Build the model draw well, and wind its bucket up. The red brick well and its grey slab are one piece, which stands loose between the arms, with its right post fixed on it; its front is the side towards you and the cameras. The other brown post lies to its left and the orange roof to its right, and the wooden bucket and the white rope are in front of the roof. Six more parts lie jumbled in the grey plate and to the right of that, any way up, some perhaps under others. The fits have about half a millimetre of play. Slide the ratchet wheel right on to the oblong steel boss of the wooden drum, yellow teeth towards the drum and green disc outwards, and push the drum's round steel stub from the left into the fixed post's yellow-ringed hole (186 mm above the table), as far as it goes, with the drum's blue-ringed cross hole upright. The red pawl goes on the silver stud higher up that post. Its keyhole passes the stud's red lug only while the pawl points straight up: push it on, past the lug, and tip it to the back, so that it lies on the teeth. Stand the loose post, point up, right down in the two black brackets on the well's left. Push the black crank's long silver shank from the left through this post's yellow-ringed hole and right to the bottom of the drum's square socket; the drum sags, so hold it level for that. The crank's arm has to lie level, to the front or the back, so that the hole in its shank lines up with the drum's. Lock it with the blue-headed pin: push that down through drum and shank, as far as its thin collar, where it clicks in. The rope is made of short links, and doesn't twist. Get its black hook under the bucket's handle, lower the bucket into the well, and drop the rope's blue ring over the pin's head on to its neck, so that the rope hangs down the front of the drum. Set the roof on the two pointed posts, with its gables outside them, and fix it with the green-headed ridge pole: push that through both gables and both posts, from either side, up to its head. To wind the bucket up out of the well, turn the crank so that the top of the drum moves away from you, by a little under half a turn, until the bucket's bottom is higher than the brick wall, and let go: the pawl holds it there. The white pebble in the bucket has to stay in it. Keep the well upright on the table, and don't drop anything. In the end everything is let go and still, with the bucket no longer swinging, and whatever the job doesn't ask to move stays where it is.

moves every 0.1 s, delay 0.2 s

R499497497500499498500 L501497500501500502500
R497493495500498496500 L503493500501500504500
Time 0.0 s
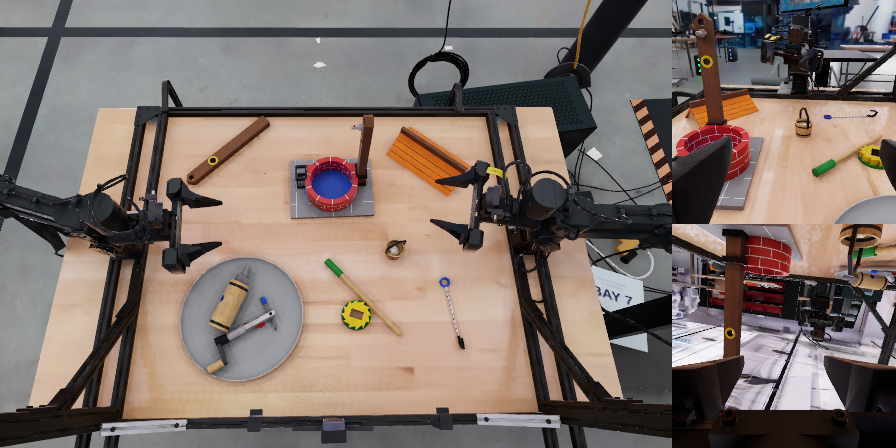C569 R552694338403508521480511403080 L449689323600503509509501400080

R495490493500497494500 L505490499502500506500
R494490492500496493500 L506489498502500506500
R494492491500496494500 L506491498502500506500
R494493492499497495500 L506492499501500505500
R497496495499498497500 L504496499
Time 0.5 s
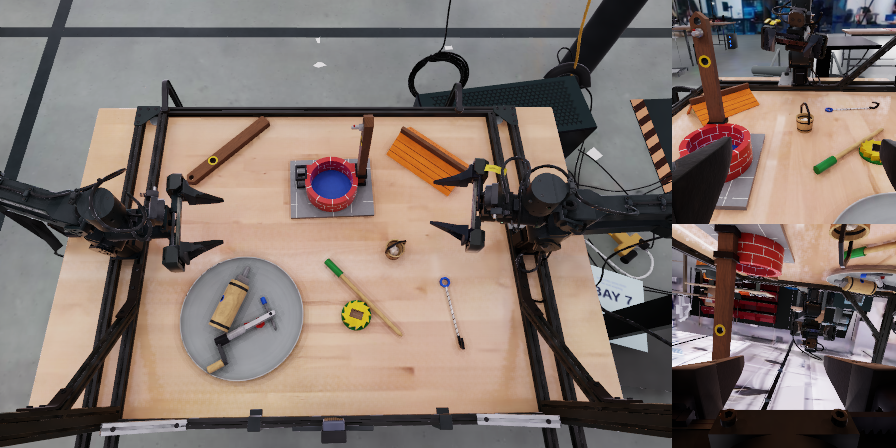C569 R549689334403516516486512402080 L451685322599512509508504400080

R499498499
hold
hold
hold
hold
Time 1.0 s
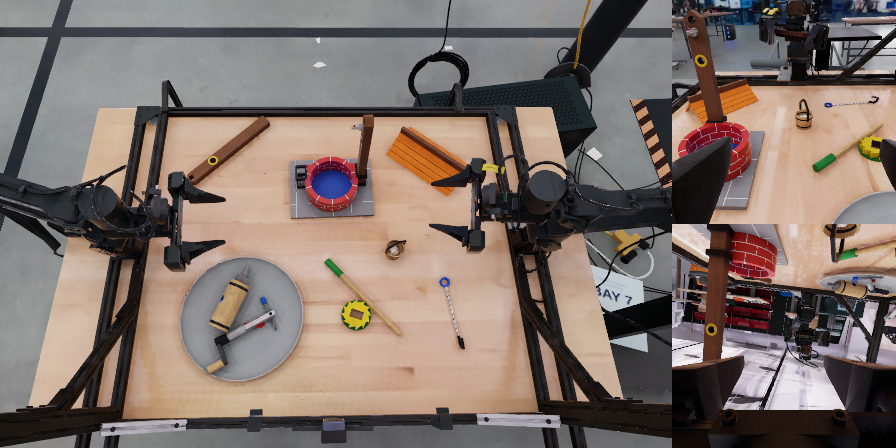C569 R549689333403519515487512402080 L452684322599514509508505400080

R499500499501500499500
R497501496501498498500
R494501493501496496500
R490502490501494494500
R487502486501492493500
R484504482502490492500
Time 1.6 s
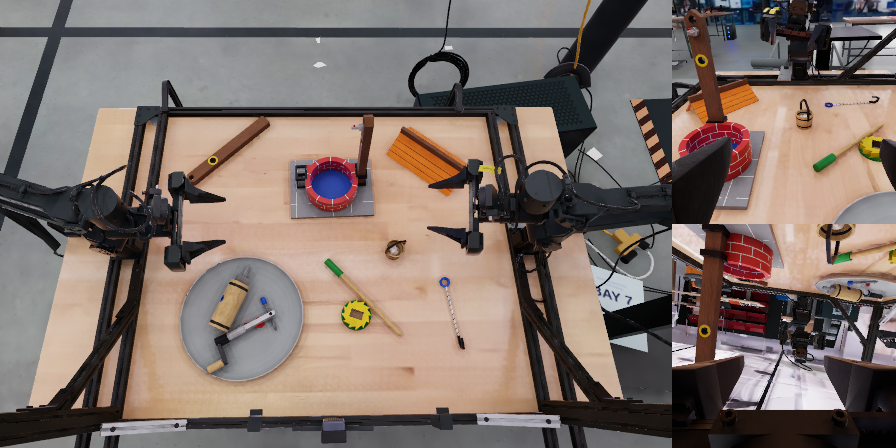C569 R546689331404524511493514401080 L452684322599515509508505400080

R481506479502489491500
R479509477502488490500
R477511475502487490500
R476516473502486489500
R475520472501486488500
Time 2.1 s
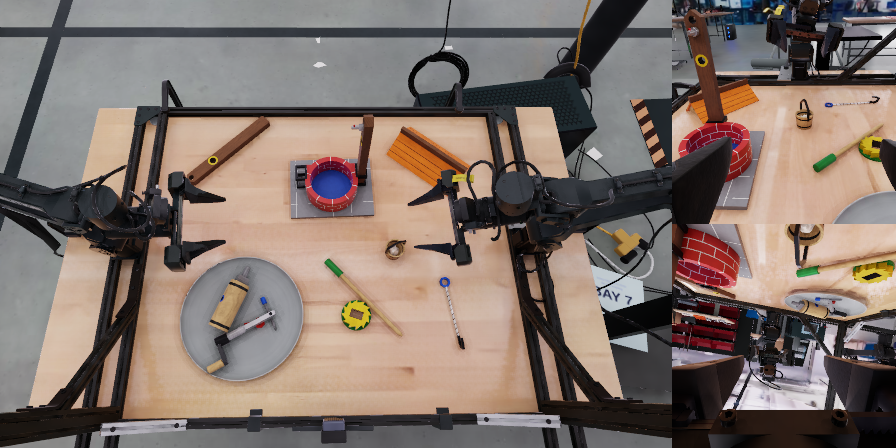C569 R538692322408538495512516402080 L452684322599515509508505400080

R475523471501486489500
R476527470501486489500
R478530470501486489500
R480532472500486489500
R483533472500487490500
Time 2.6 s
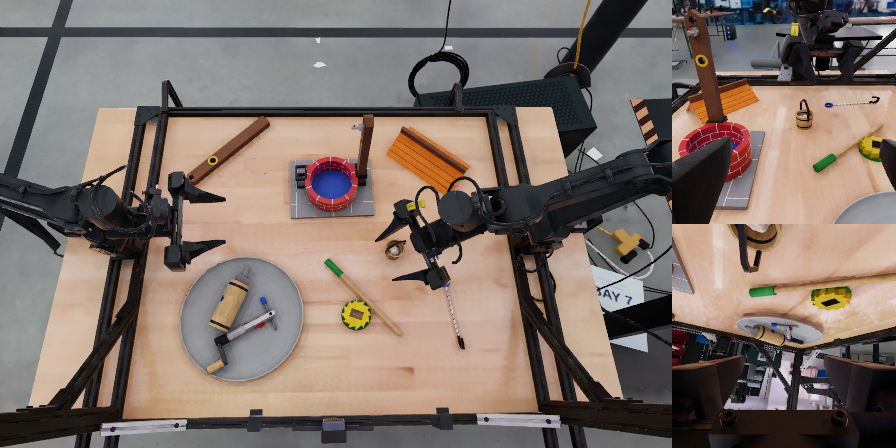C569 R525705307421556475538513408080 L452684322599514509508505400080

R485532474500488492500
R489532477500490492500
R492529481499491493500
R495524484499493494500
R496518488500495496500
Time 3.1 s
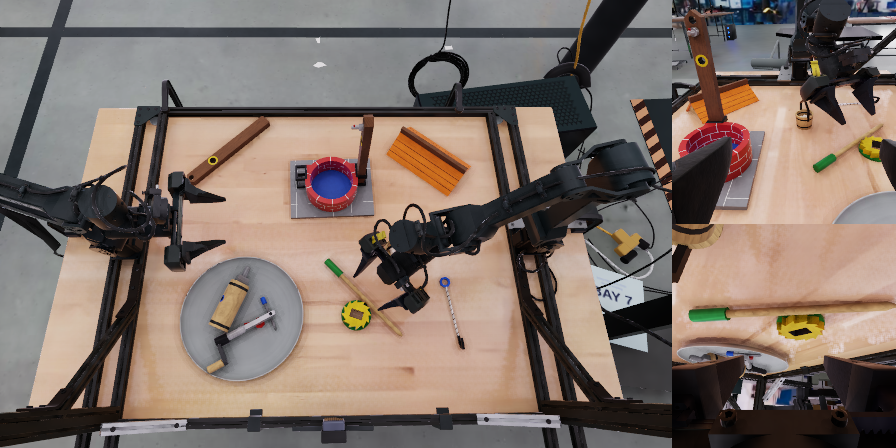C569 R518723294439568460558504419080 L452684322599514509508505400080

R498510493500497498500
R499504497
hold
hold
hold
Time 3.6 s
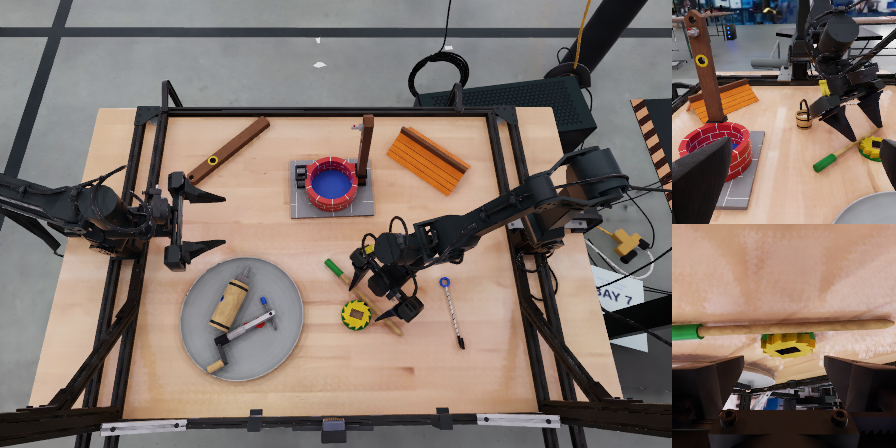C569 R517727290444570456562501422080 L452684322599514509508505400080

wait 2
R500501499
R499503497
R498505495499500500500
R496507493498500500500
R494508493
R494508494
R496505496
